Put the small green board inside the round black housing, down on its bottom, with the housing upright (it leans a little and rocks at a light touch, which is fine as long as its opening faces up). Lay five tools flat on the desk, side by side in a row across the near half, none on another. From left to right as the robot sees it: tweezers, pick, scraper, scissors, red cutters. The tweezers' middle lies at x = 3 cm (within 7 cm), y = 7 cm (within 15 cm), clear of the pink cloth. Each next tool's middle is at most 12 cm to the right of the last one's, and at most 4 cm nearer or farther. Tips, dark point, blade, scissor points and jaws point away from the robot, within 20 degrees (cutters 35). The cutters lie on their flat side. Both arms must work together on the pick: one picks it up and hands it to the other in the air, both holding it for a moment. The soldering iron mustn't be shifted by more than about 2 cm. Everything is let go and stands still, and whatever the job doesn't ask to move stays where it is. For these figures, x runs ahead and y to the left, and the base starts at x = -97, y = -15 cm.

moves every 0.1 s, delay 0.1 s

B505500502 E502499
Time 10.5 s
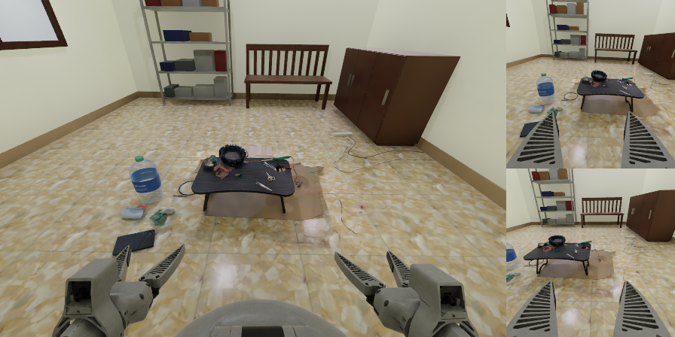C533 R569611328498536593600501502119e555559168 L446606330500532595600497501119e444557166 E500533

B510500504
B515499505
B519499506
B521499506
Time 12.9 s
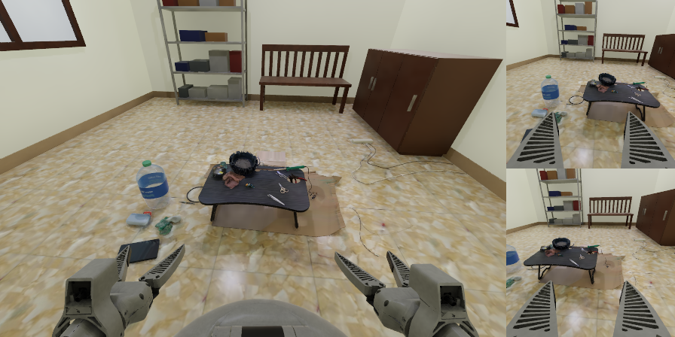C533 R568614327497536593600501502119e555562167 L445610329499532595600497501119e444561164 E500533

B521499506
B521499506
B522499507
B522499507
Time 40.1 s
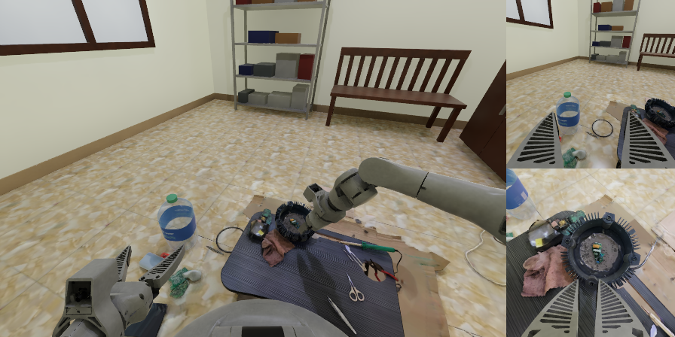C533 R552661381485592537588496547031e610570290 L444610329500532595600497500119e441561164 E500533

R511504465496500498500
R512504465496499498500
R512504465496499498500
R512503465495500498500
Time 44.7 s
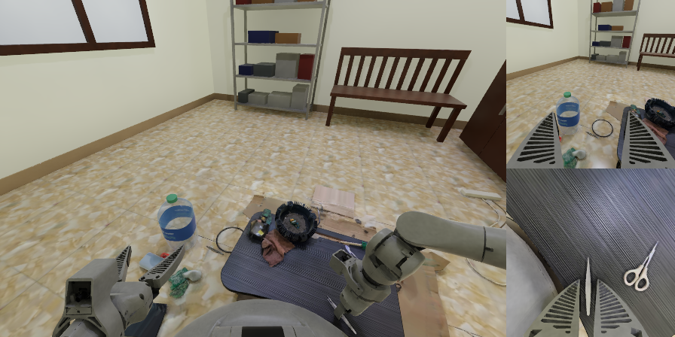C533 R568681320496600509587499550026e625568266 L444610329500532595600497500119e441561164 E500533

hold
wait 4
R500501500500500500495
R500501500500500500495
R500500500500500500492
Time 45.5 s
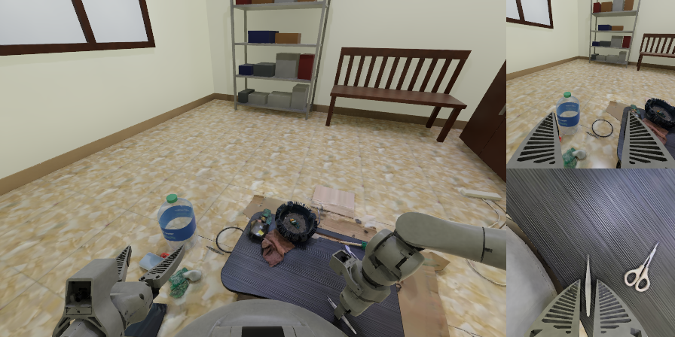C533 R568681320496600508587499550022e625568266 L444610329500532595600497500119e441561164 E500533

R500500500500500500492
R500500500500500500492
R500500500500500500494
R500500500500500500495
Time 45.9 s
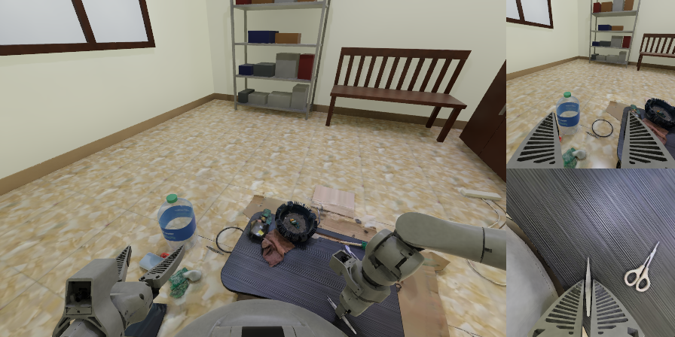C533 R568681320496600508587499550010e625568266 L444610329500532595600497500119e441561164 E500533

R500500500500500500495
R500500500500500500495
R500500500500500500495
R500498500500500500506
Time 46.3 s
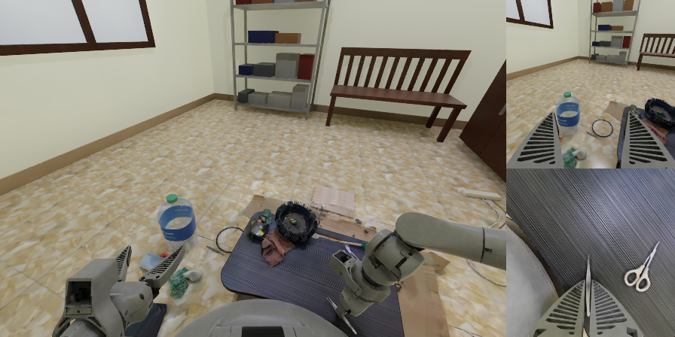C533 R568681320496600508587499550008e625568266 L444610329500532595600497500119e441561164 E500533

R500496500
R500492500
R499489500
R500485501
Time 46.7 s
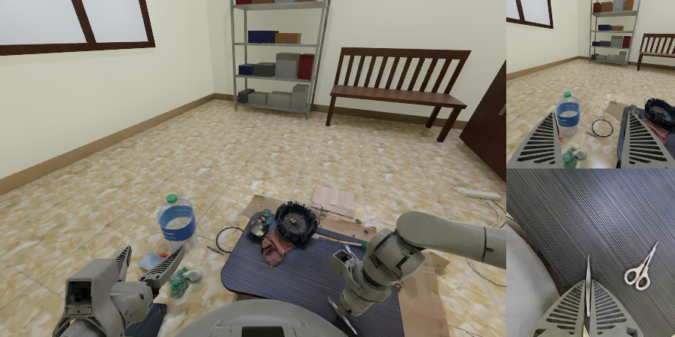C533 R568680319496600508587499549008e625567266 L444610329500532595600497500119e441561164 E500533

R500482502
R500486504
R500493504
R500496503
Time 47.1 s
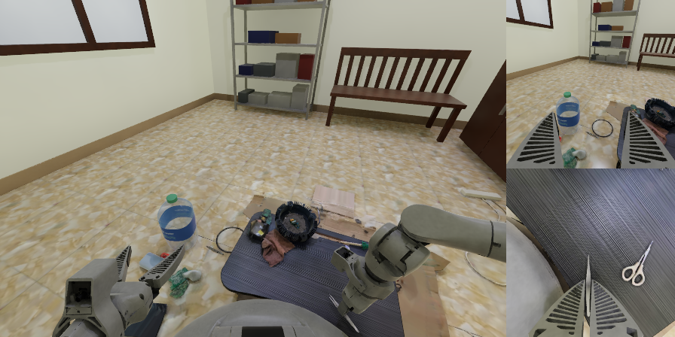C533 R568676319496600508587499549008e626566266 L444610329500532595600497500119e441561164 E500533

R500497502
R500497502
R499497502
R499498501
hold
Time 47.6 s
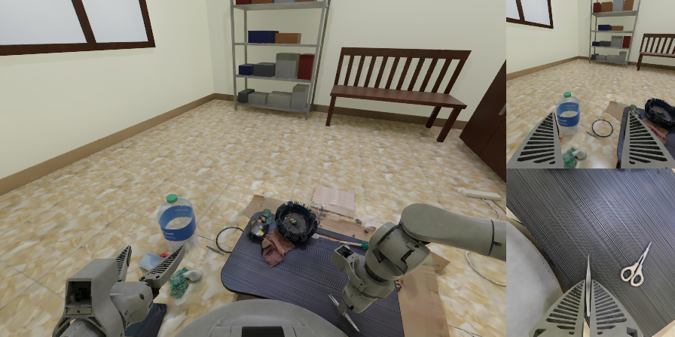C533 R569676320496600508587499549008e626566267 L444610329500532595600497500119e441561164 E500533

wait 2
R492494507500505500500
R485488514500511500500
R478492524501516500500
R475499526501519500500
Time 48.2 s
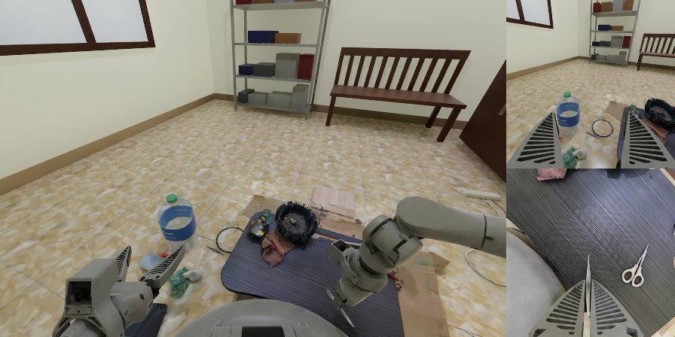C533 R565672323497600508591499540008e624566270 L444610329500532595600497500119e441561164 E500533

R472503524501520500500
R472502525501520500500
R473492542504520500500
R473489549505520500500
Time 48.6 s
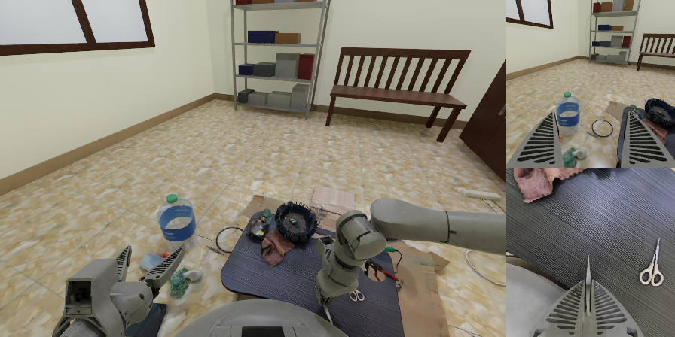C533 R554675328500600506599500515008e619565281 L444610329500532595600497500119e441561164 E500533

R473494539503520500500
R473495536503520499500
R473497533502519499500e472485536
R474498531502518499500
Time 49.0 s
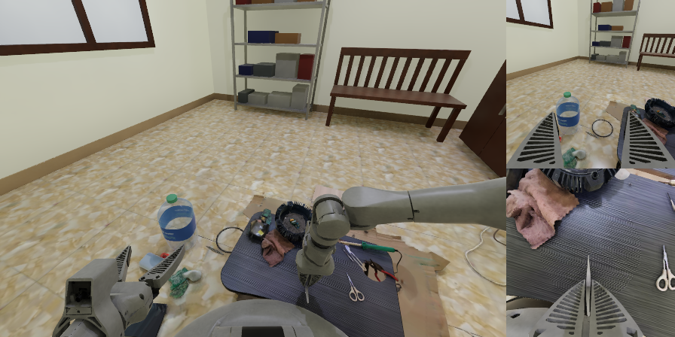C533 R543674340502600508599499486008e612558295 L444610329500532595600497500119e441561164 E500533

R484498522502511500500
R488504514501509500500
R488507513500511500500e481495516
R487509512500510499500e479493517
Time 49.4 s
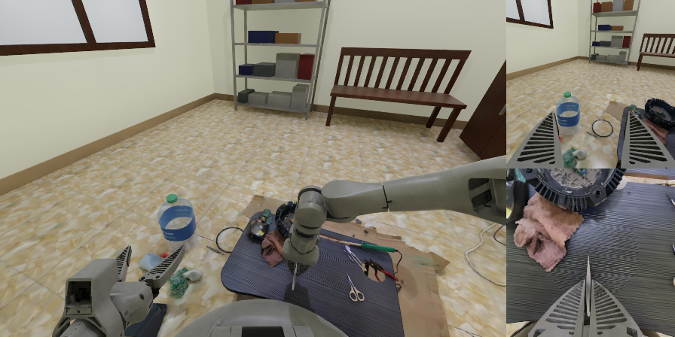C533 R536674348503600508595500469008e604557302 L444610329500532595600497500119e441561164 E500533

R492504514501506499500
R496506508501503500500
R501510502
R501512500e494497504
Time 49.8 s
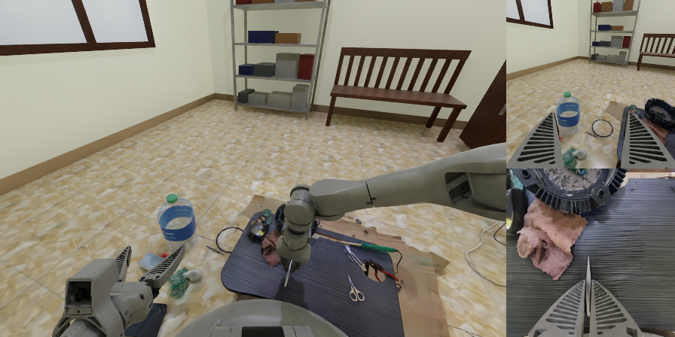C533 R532676352504600508592500462008e599555307 L444610329500532595600497500119e441561164 E500533

R502511500e494496505
R501506504
R502505503
R503507500
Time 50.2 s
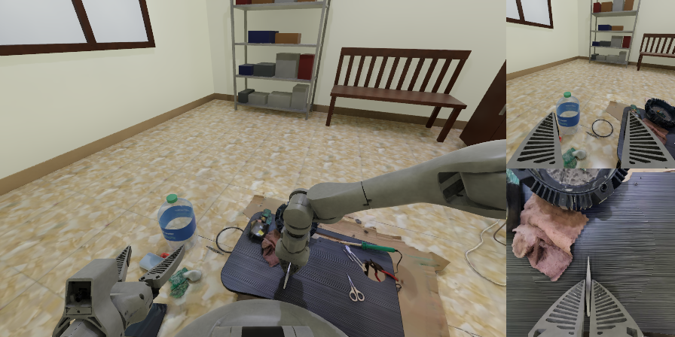C533 R532679352504600508592500462008e597555308 L444610329500532595600497500119e441561164 E500533

R503508499
R503507499
R503506499
R503505499e497497503
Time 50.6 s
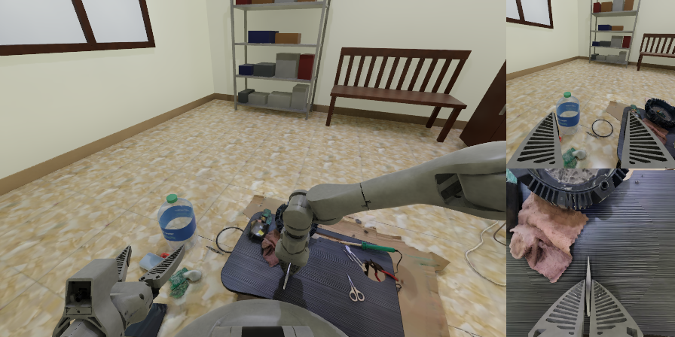C533 R532680352504600508592500461008e597556308 L444610329500532595600497500119e441561164 E500533

R504505500e497496503
R502501503
R502501502
R503502501
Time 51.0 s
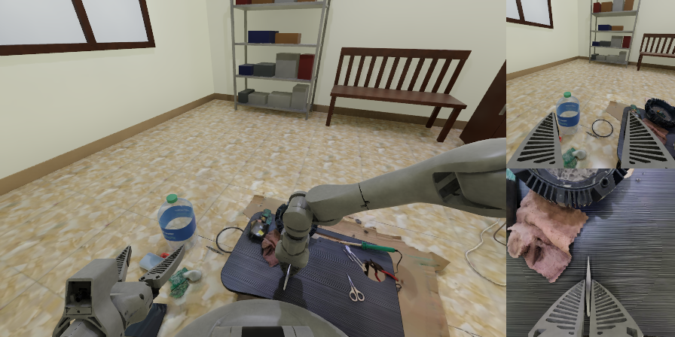C533 R532681351504600508592500462008e596555308 L444610329500532595600497500119e441561164 E500533

R503502500
R502501500
hold
hold
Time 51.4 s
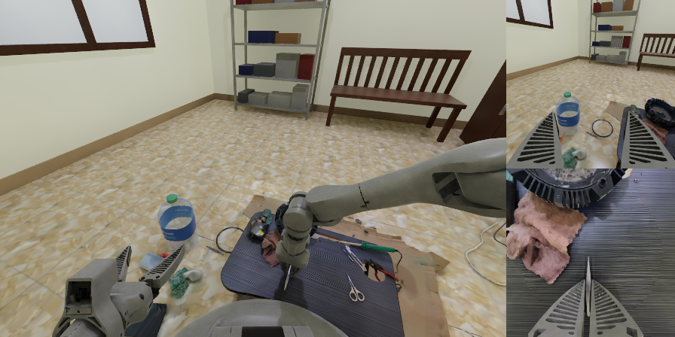C533 R533681352504600508592499461008e596555308 L444610329500532595600497500119e441561164 E500533

hold
R500500500500500500517
R500500500500500500517
R500500500500500500512
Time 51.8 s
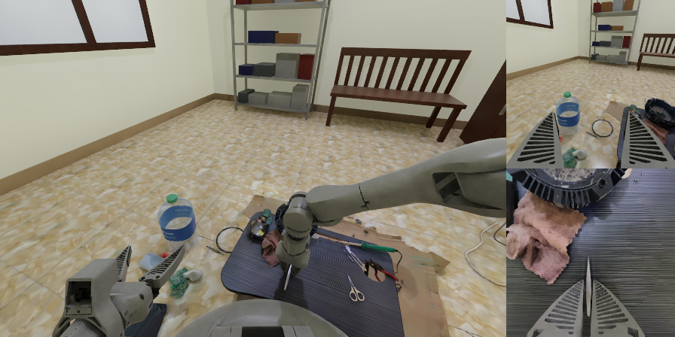C533 R533681352504600508592499461017e596555308 L444610329500532595600497500119e441561164 E500533

hold
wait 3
R500498500
R500496500
R503484499
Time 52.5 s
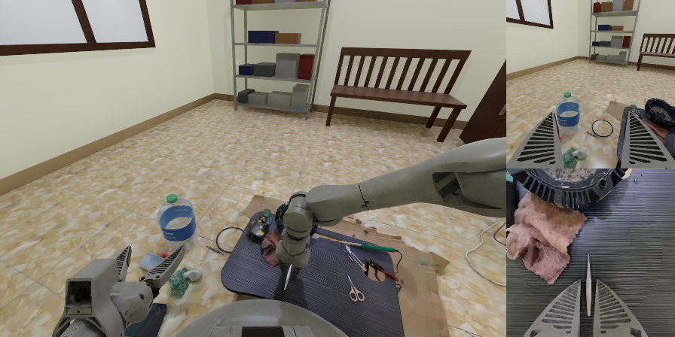C533 R533681352504600508592499461023e597554308 L444610329500532595600497500119e441561164 E500533

R506474498
R518478494500496500500
R529486490500493500500
R533491488500493500500
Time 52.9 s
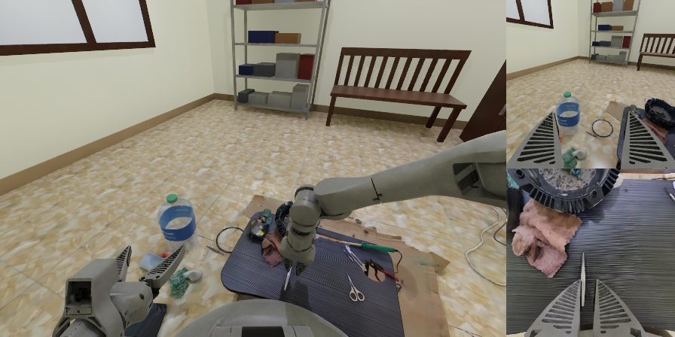C533 R537674349504600508593499465023e602549306 L444610329500532595600497500119e441561164 E500533

R532493489500493500500
R533496487500492500500
R534497486500492500500
R522498492500495501500e514485489
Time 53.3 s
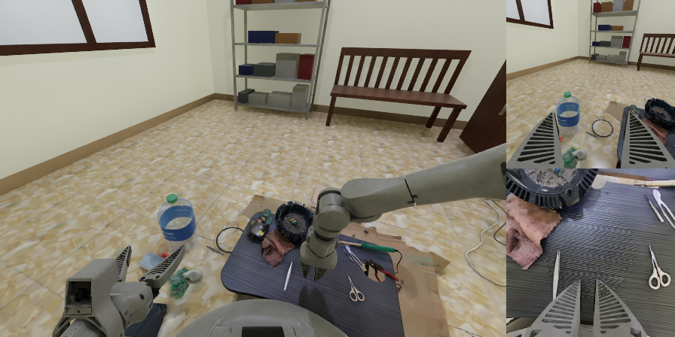C533 R551673343504600508597498475023e612544300 L444610329500532595600497500119e441561164 E500533

R522498493500495501500e512484490
R527495493500493500500
R533495489500492500500
R521497492500495500500
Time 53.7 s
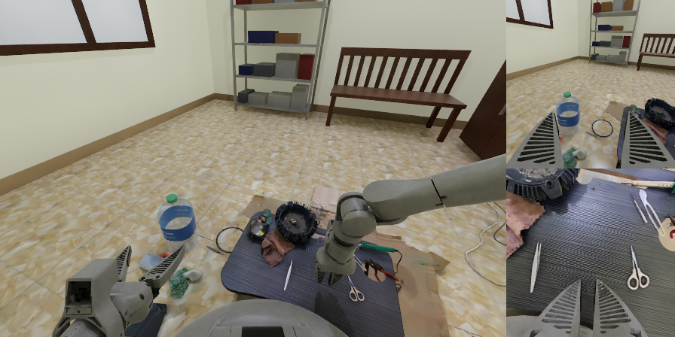C533 R562672339503600507598499483023e618540294 L444610329500532595600497500119e441561164 E500533

R521498491500496500500
R528498489500493500500
R532498487499493500500
R522497492500495501500
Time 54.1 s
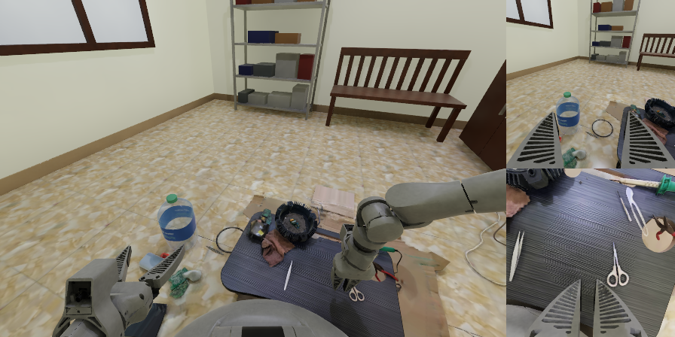C533 R572672334502600506600499491023e623538286 L444610329500532595600497500119e441561164 E500533

R519498494500496500500
R518498494500496500500e507496487
R517499494500496500500
R515498497501497500500
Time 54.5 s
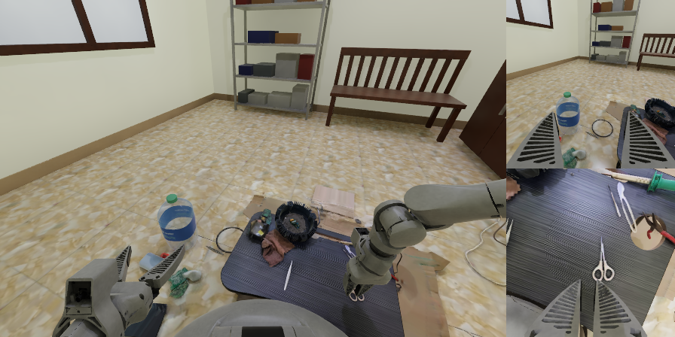C533 R579672330501600506600499497023e627537280 L444610329500532595600497500119e441561164 E500533

R512499498500498500500
R509499497500498500500
R509499498
R508499498500498499500
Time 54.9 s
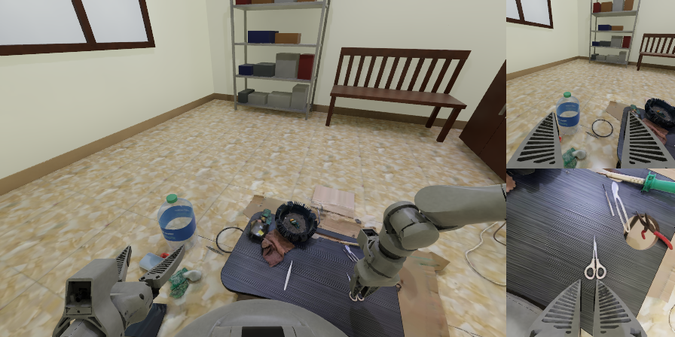C533 R583672329501600506600499499023e628536277 L444610329500532595600497500119e441561164 E500533

R506499498
R507500498
R507500498500498500500e501494499
R505500499e500493501
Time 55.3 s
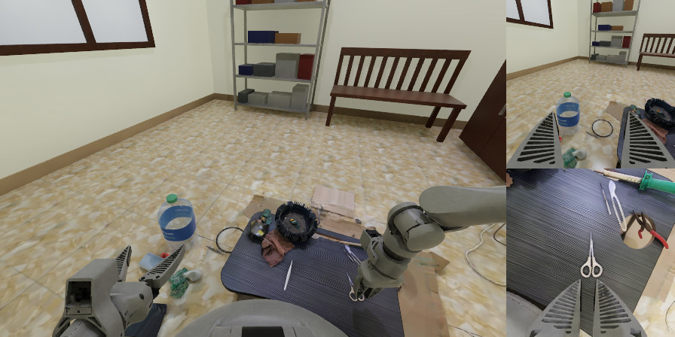C533 R585672328501600506600499501023e629536275 L444610329500532595600497500119e441561164 E500533

R503497505
R503499504
R503500502
R502500502
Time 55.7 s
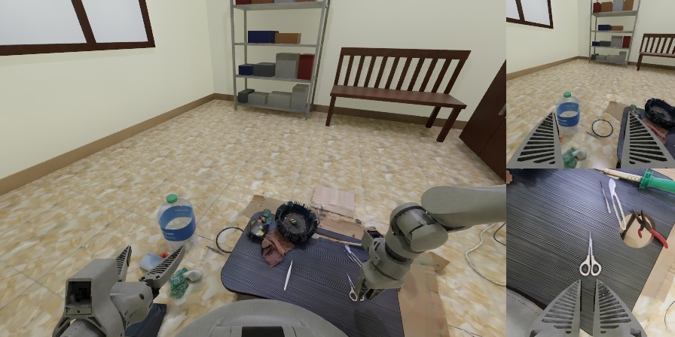C533 R586671328500600506600500502023e629534275 L444610329500532595600497500119e441561164 E500533

R502500502
R502500501
hold
hold
hold
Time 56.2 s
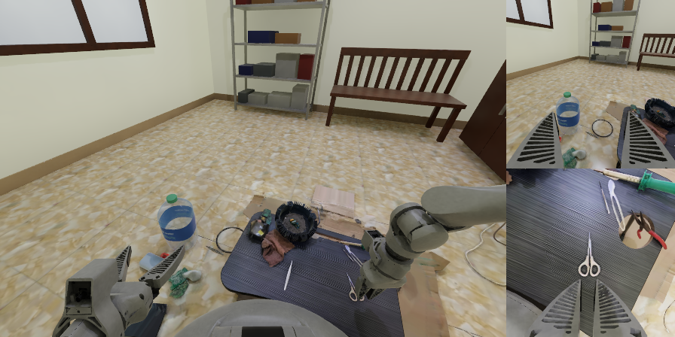C533 R586672328501600506600499502023e629534276 L444610329500532595600497500119e441561164 E500533

R500508505500500500540
R500515509500500500540
R499514509500500500524
R498511507500499500506
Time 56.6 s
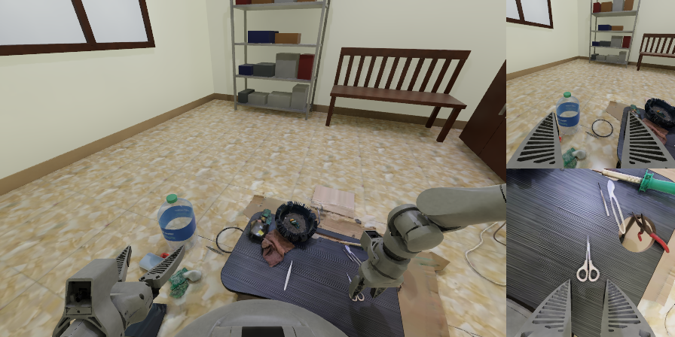C533 R587675330501600506600499502060e628535278 L444610329501532595600497500119e441561164 E500533

R497509508
R498508508
R498506506
R497505503
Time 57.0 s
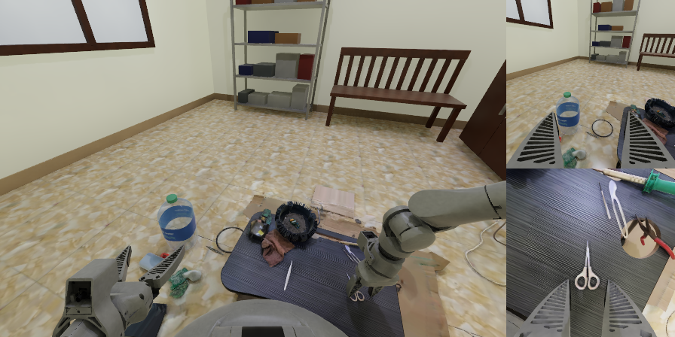C533 R587678333501600506600499503063e626536282 L444610329501532595600497500119e441561164 E500533

R497505502
R497504501
R497503501
R497503502
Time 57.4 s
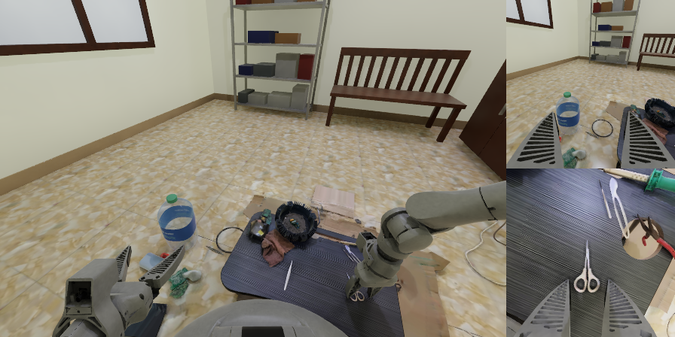C533 R587680333501600506600499503063e625537283 L444610329501532595600497500119e441561164 E500533

R497503502
R497502502
R498502502
R498501502
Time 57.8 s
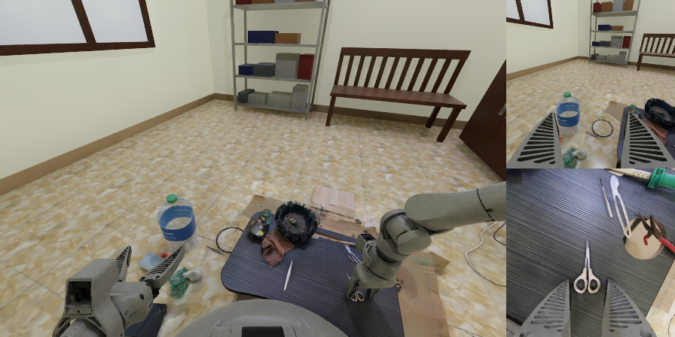C533 R587681333501600506600499503063e625538284 L444610329501532595600497500119e441561164 E500533

R497500502
R497500502
R497500502
R497499502
R498499501
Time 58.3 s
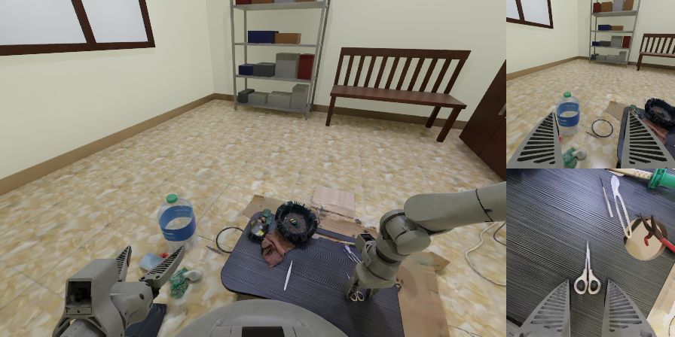C533 R587682333501600506600499503063e625538284 L444610329501532595600497500119e441561164 E500533

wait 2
R499500500500500500495
R499500500500500500495
R500500500500500500494
R500500499500500500494
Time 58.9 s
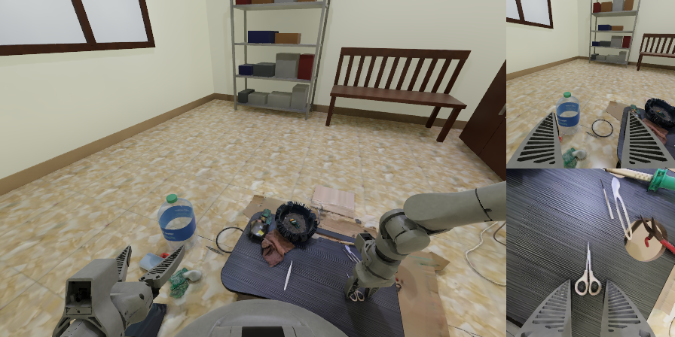C533 R587682334501600506600499503058e625538284 L444610329501532595600497500119e441561164 E500533

R500500499500500500495
R500500499500500500494
R501500500500500500494
R501500500500500500494
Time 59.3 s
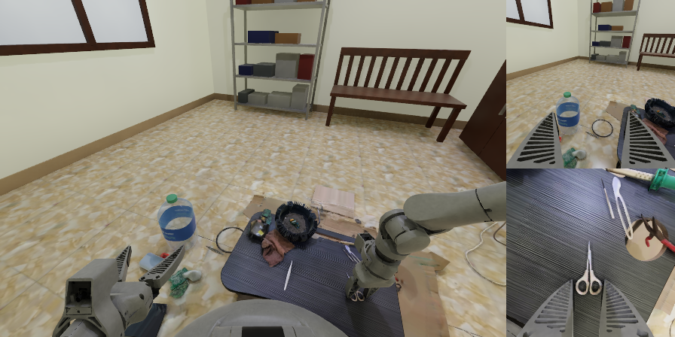C533 R586682333501600506600499503049e625538284 L444610329501532595600497500119e441561164 E500533

R501500500500500500494
R501500500500500500494
R501500500500500500494
R500500500500500500495
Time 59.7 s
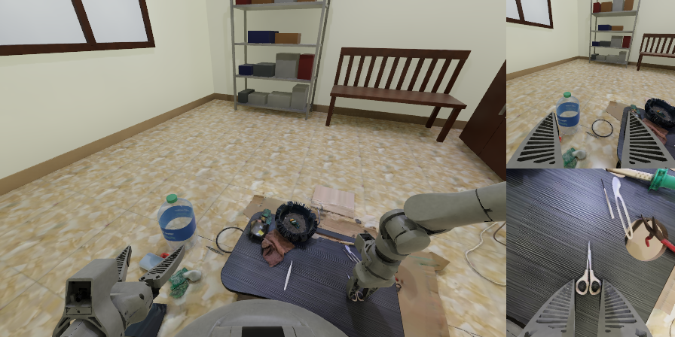C533 R587682333501600506600499503044e625538284 L444610329501532595600497500119e441561164 E500533

R500500500500500500507
R500498500
R500497500
R500493499
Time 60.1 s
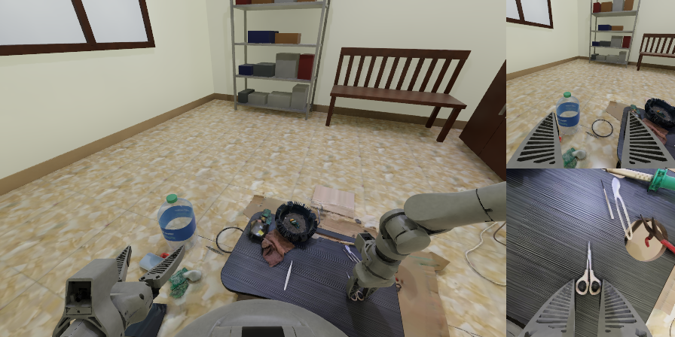C533 R587681334501600507600499503044e625538284 L444610329501532595600497500119e441561164 E500533

R500490498
R500487498
R500484498
R499490498
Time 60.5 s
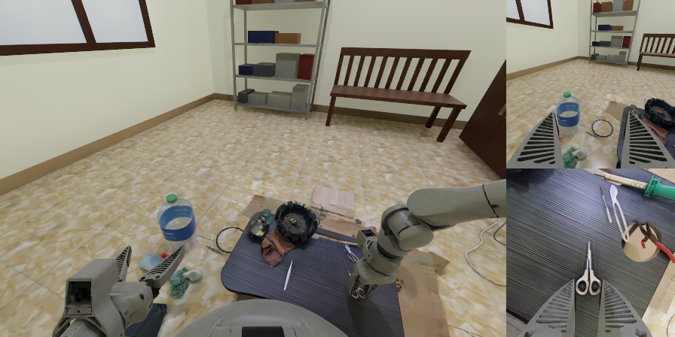C533 R587677334501600507600499503044e626536282 L444610329501532595600497500119e441561164 E500533

R499496498
R500500496
R500500496
R499500496
R499500497
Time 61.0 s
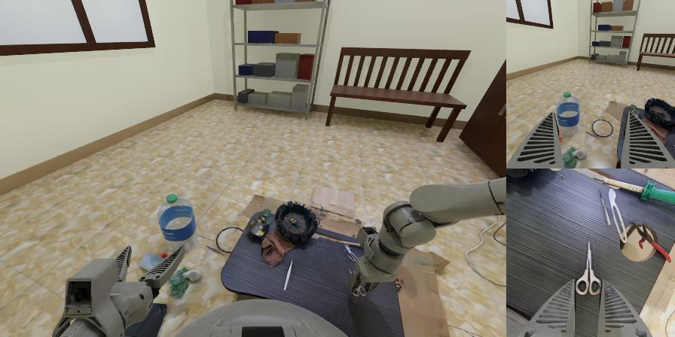C533 R587675334501600507600499503044e626535281 L444610329501532595600497500119e441561164 E500533

R500500498
hold
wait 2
R494494497500505500500
R488489494500510500500
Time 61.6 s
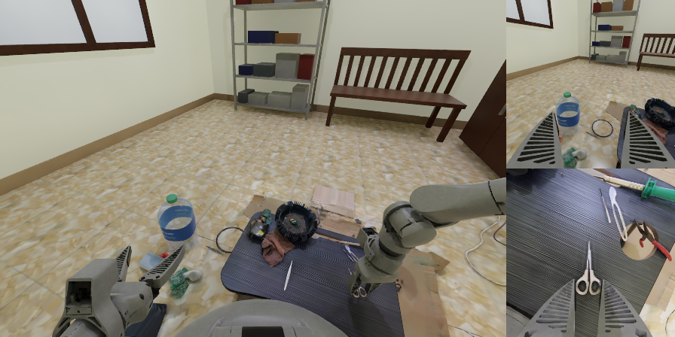C533 R586675333501600506600499501044e626535281 L444610329501532595600497500119e441561164 E500533

R482492495500514500500
R480497496501516500500
R479501495501517500500
R478503492501517501500
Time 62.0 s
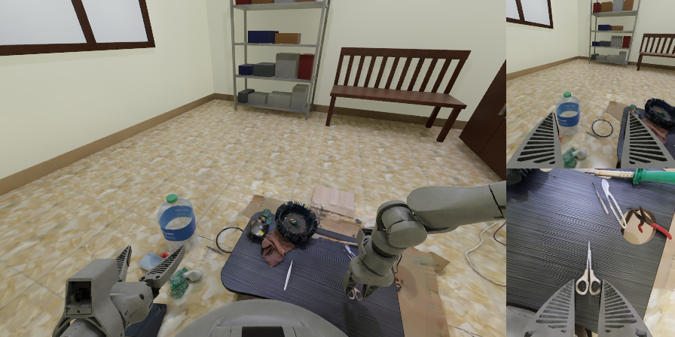C533 R580673330503600505598498482044e627536280 L444610329501532595600497500119e441561164 E500533

R481507494501514500500
R484509495500512500500
R488509496500509500500
R493510498501504500500
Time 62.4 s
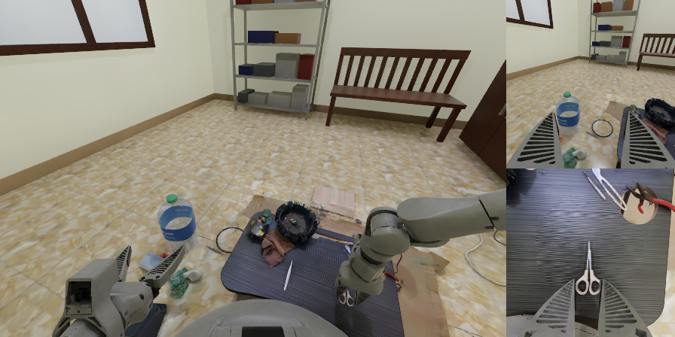C533 R573675327503600505593499463044e626539282 L444610329501532595600497500119e441561164 E500533

R497509500e495497509
R498508503e495495510
R500505506
R500505505
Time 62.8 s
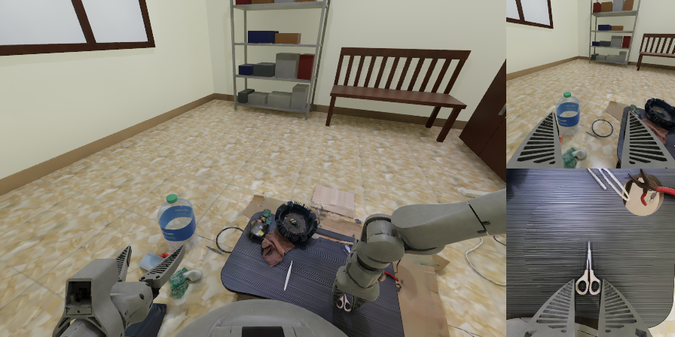C533 R572679327503600505592499462044e624539284 L444610329501532595600497500119e441561164 E500533

R500506501
R500506501
R500504502
R500503503
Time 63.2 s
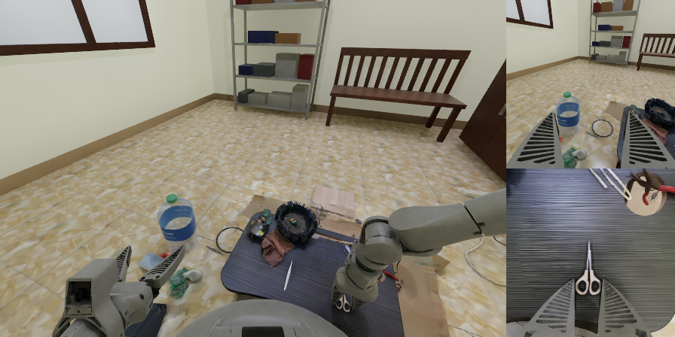C533 R572681326504600505592499462044e624540285 L444610329501532595600497500119e441561164 E500533

R500502504e497497505
R499501504e497496505
R500499504
R500500503
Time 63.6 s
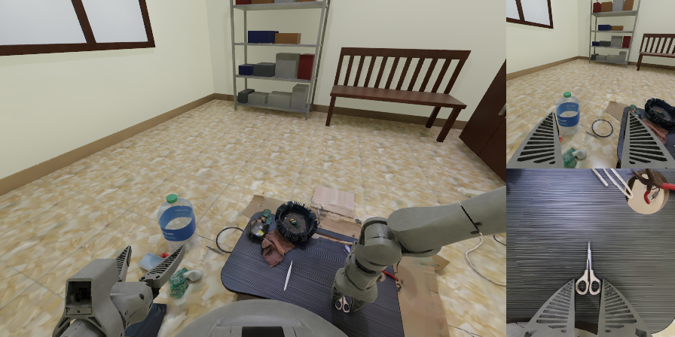C533 R572681326503600505592499462044e623539287 L444610329501532595600497500119e441561164 E500533

R501500502
R500500502
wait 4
R500500501500500500515
R500500501500500500515
